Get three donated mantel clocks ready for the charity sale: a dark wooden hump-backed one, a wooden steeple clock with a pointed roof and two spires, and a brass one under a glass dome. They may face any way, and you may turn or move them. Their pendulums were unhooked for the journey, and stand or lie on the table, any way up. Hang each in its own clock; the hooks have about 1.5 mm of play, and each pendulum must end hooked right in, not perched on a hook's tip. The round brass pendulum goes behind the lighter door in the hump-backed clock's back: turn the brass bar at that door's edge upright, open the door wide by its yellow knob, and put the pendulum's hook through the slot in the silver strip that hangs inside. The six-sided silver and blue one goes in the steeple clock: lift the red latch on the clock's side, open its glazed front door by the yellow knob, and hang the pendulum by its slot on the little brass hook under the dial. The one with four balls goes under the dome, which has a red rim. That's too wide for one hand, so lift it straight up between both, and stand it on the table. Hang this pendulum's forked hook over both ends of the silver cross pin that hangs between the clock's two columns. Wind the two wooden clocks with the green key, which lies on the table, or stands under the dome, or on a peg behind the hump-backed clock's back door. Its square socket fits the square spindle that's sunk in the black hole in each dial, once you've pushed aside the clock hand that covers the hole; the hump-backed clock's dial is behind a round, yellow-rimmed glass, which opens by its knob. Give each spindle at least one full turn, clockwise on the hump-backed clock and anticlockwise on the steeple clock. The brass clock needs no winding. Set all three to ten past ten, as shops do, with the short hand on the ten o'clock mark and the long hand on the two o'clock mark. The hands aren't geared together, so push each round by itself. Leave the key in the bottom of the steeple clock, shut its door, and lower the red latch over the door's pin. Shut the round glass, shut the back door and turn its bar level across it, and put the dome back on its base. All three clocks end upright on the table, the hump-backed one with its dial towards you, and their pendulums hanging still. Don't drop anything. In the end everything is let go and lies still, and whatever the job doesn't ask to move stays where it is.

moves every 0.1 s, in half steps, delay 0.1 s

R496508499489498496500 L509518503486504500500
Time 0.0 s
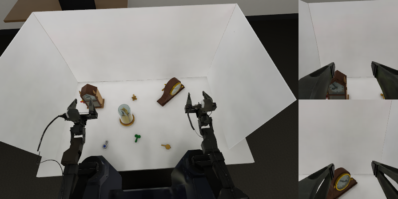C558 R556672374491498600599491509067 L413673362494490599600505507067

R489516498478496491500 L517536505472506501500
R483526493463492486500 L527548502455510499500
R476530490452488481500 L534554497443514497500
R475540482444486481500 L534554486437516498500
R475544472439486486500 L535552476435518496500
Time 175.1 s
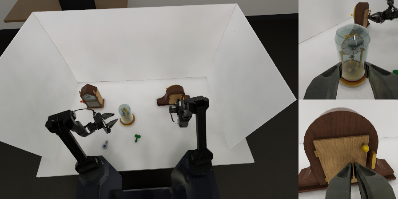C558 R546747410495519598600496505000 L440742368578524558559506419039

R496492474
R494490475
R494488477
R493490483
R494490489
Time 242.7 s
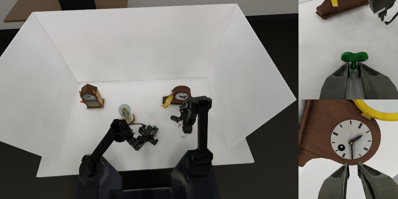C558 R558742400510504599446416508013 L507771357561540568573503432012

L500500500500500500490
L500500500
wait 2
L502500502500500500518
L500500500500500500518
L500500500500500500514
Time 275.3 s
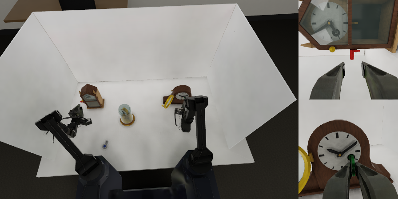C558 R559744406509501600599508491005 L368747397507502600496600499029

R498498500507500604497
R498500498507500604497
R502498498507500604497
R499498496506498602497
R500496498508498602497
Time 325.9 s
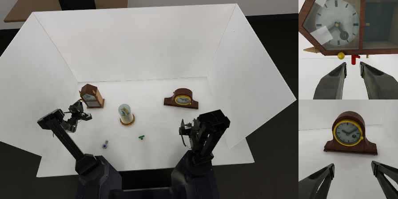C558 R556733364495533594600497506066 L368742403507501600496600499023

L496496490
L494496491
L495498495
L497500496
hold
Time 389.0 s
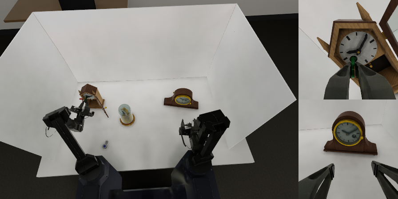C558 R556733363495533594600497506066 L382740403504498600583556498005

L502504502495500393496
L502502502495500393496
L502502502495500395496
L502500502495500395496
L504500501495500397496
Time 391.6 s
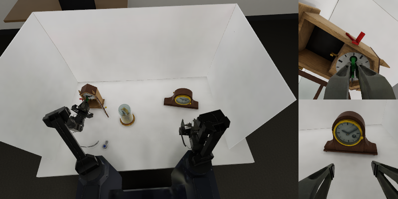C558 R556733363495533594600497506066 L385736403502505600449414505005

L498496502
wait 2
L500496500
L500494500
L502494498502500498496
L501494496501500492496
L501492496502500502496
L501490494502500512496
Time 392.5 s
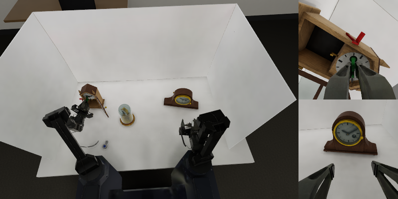C558 R556733363495533594600497506066 L385736403502505600448414505005

L499492494502500502496
L501492494502500488496
L501494492503500491496
L500492490502498502496
L501492492
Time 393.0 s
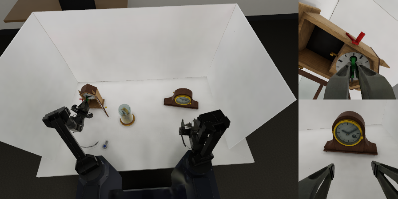C558 R556733363495533594600497506066 L385736403502505600449414505005

L501492494
L501492496
L499492496
L499492496
L500492498
L500492498
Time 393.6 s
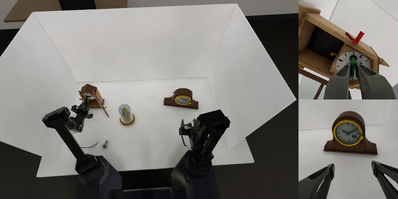C558 R556733363495533594600497506066 L385736402501505600450414505005

L500494500
L500494500
L500494502
L500494502
L500496500
L500498500
L498500500501500496496
L500502500501500492496
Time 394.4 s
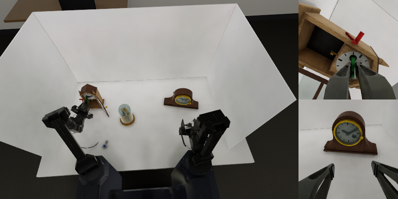C558 R556733363495533594600497506066 L385736401501505600449414505005

L500504498500500500496
L499506496500500512496
L497504494499500504496
L497502494498500490496
L497504492499500496496
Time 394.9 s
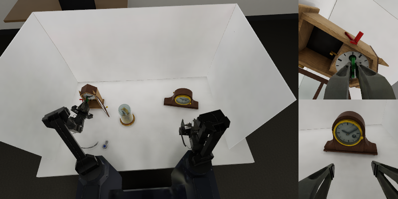C558 R556733363495533594600497506066 L385735401502504600450413505005

L499504494500500510496
L499504494501500504496
L499504492499498492496
L499504492499498492496
L499504492498500498496
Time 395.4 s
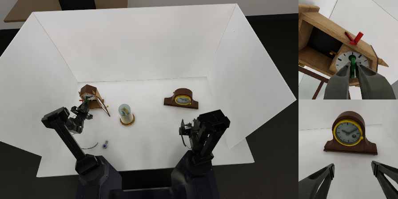C558 R556733363495533594600497506066 L385735400502504600450414504005

L499504494
L497504496
hold
hold
hold
L500504498
hold
L500504498
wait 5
L502504500500494500496
L502504500500490500496
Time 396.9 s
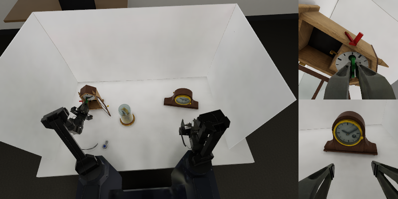C558 R556733363495533594600497506066 L385735399502504600449414505005

L504506501500486500496
L504506501500486500496
L504506501500486498496
L504508499500486498496
L502506500498490498496
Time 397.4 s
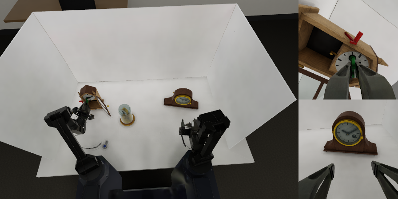C558 R556733363495533594600497506066 L386736399493504600450414500005

L502508500
L502508500
L500506500
L502506500
L500506500
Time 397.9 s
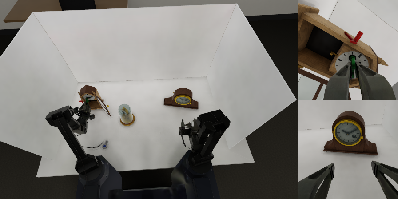C558 R556733363495533594600497506066 L386735399490504599449414498005

L500506500
L500506500
L500506500
L500506498
L500506498
L500504498
L500504500
hold
hold
L500504498
L500504498
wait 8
L502502498501500496496
L501500496500500502496
L503500495499500508496
L503502493500500500496
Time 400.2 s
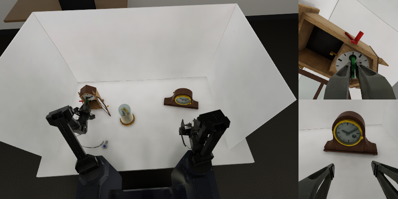C558 R556733363495533594600497506066 L386736399489504599450413498005

L501502494500500488496
L503502491499500496496
L503500493500500510496
L503500491499500504496
L503502491499502492496
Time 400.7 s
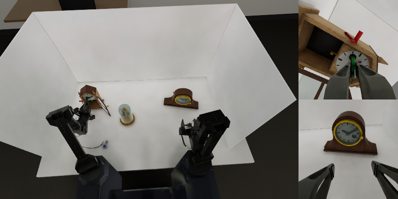C558 R556733363495533594600497506066 L386736398489503599451413498005

L503502491499502494496
L502500489
L503500491
L501500496
L501500496
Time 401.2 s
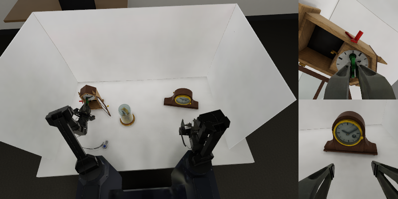C558 R556733363495533594600497506066 L386736397490503599449414498005

L501500496
L501502496
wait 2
L502498498
L504498497
L503498495
L503498495
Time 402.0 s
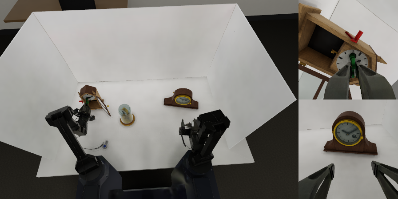C558 R556733363495533594600497506066 L387736397490504599449414498005

L503498493
L505496493
L507490493
L507490493
L507486491505502503496
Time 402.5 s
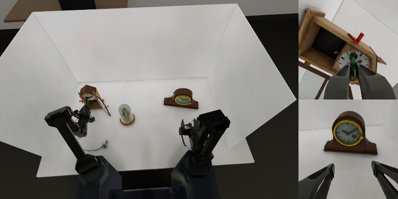C558 R556733363495533594600497506066 L386737394488507599448414500005

L506486489505502503496
L507486495507502503496
L506486501507504503496
L509486505504504501496
L507490505
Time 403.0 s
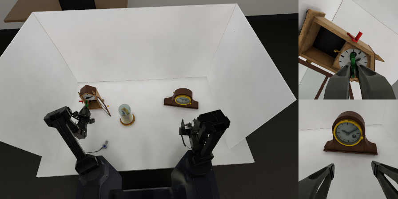C558 R556733363495533594600497506066 L386737392488506599449414499005

L507490505
L507488507504502501496
L505488505
L507488505
L505490505
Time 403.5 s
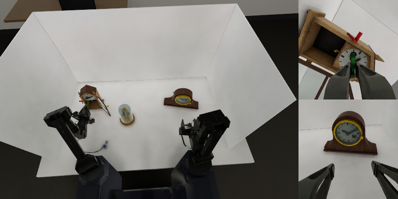C558 R556733363495533594600497506066 L386737392488506599449414499005

L505496503
L503496504
hold
hold
hold
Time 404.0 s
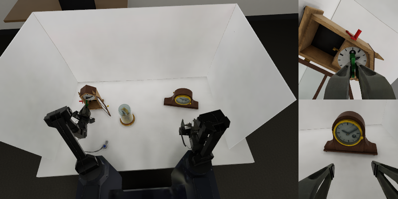C558 R556733363495533594600497506066 L387736392489505599450414498005

hold
L503502481501502504496
L504504463499504508496
L503514467494508527496
L495524481489510544496
L499532492487512555496
L500536498485514555496
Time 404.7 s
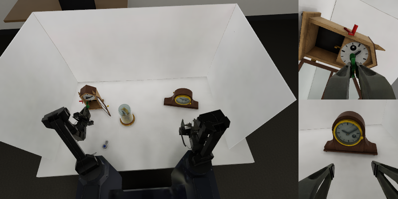C558 R556733363495533594600497506066 L389737389495505600469405503005

L500538502485516557496
L496540501483516559496
L496538503484516561496
L496538503486516563496
L496536503486516563496
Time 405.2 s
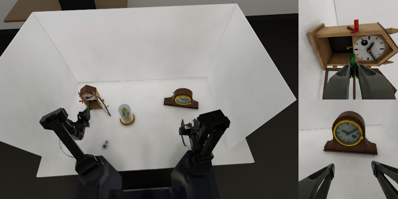C558 R556733363495533594600497506066 L391744389504515599517402514005

L494532503486516563496
L492532503486516563496
L493526505488516565496
L493526507488516565496
L497526509488518565496
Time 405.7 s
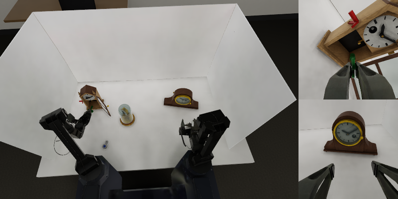C558 R556733363495533594600497506066 L391753389507528596564425518005

L502522510488518563496
L501522508489516558496
L499514506494510535496
L497506505496504515496
L494500503
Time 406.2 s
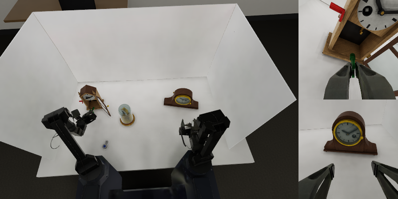C558 R556733363495533594600497506066 L391759389506538592589457512005

L494498503
L494498503
L497496505
L496498503
hold
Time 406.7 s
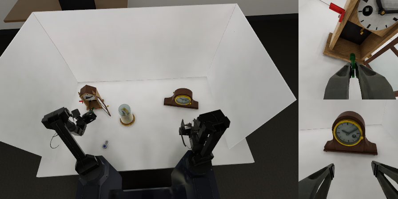C558 R556733363495533594600497506066 L391759390505539592590458512005

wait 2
L497502519
L496506539
L498510551
L503518554
L502522552497502496496
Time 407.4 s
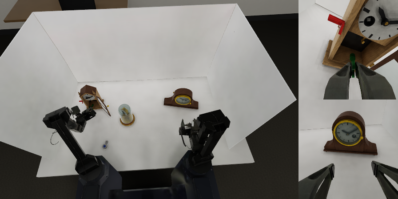C558 R556733363495533594600497506066 L389758397504537593591460512005

L500524553
L501524544
L504526536
L504526524
L503526518
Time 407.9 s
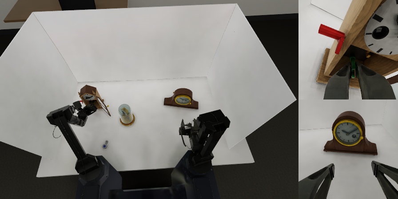C558 R556733363495533594600497506066 L388760407505537593591460511005

L503522508
L505514505
L507512503500502498540
L506510501500502498540
L504506501500500498532
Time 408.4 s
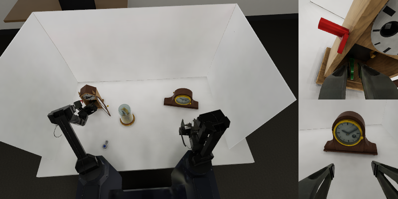C558 R556733363495533594600497506066 L388763408505538592591459511023

L500506498500500498512
L493504497
L493502497
L493500497
L493500497
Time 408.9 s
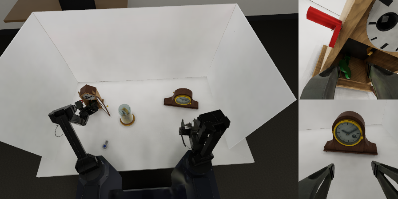C558 R556733363495533594600497506066 L390763409507538592590458510045

L493500497
L494498499
L493496485
L497494468
L500492460
L509488466
L516484475
L516486485
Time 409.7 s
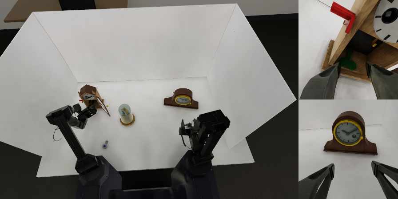C558 R556733363495533594600497506066 L388764403505538592590458513045

L514488486
L514488486
L514488484
L513488482
L514486484
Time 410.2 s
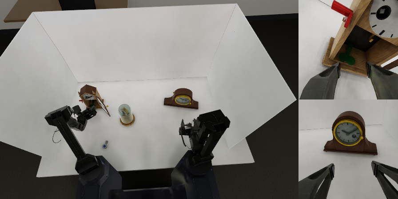C558 R556733363495533594600497506066 L388763399505538592590458512045

L512490488
L515492493
L514492498
L514492500
L514492500
L514492500
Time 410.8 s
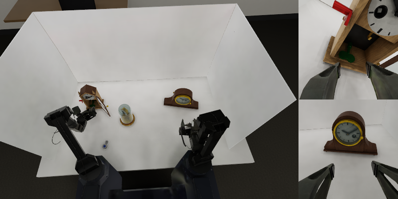C558 R556733363495533594600497506066 L388762398505538593590458512045

L512494500
L510496500
L508498501
L506500501
L504502499
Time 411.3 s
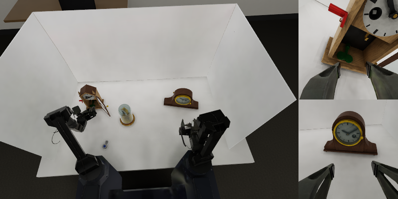C558 R556733363495533594600497506066 L389761397506537593590458511045

hold
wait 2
L504494475493500505500
L508488450488500512500
L512488439470504529500
L516494439456506542500
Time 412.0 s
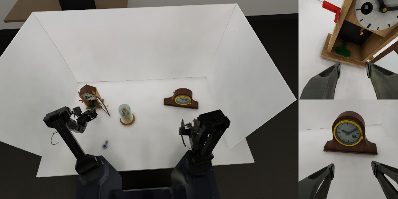C558 R556733363495533594600497506066 L391760392505543590593464512045

L521502432443508546500
L526508423438508542500
L526514409435510535500
L528518396432512529500
L537518389429516524500
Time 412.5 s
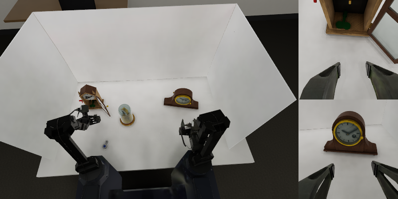C558 R556733363495533594600497506066 L395760375492576564599502510045

L548520383426518516500
L560516383426524508500
L567516378425522500500
L571512385428520495500
L570508391430522495500
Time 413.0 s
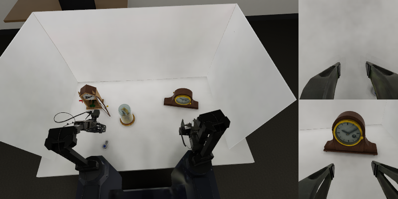C558 R556733363495533594600497506066 L406761348491598517598511486045

L565504402435522496500
L562504409437522498500
L539506441457514499500
L516504475478506500500
L501504496492498501500
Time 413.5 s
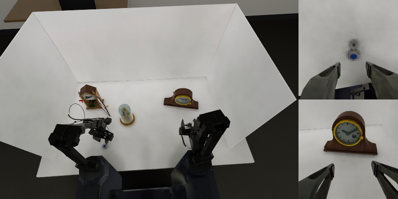C558 R556733363495533594600497506066 L418760329493597478594500467045

L500506500
L500506500
L500506500
L498504500
hold
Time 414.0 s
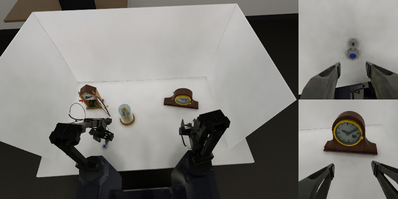C558 R556733363495533594600497506066 L418760329493597476595499468045

hold
hold
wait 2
L499510496
L501522492
L499518494
